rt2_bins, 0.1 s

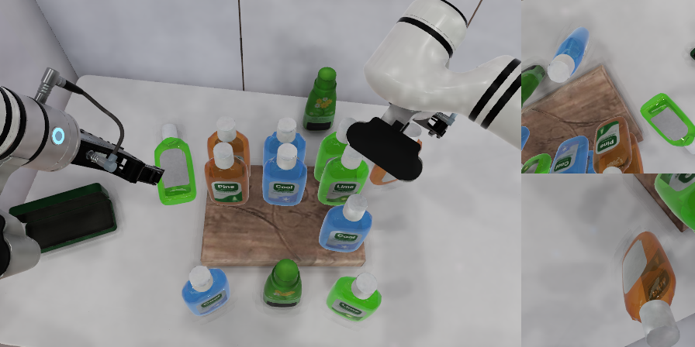R 516 -183 200, 39 -33 -86, 64 77 0, 48. L 353 218 317, 37 -21 -91, 47 88 -2, 56. Camera 102 55 764, 48 2 -88, 4 -100 0

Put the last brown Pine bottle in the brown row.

0 128 128 119 128 128 128 66 128 128 128 128 128 128 24
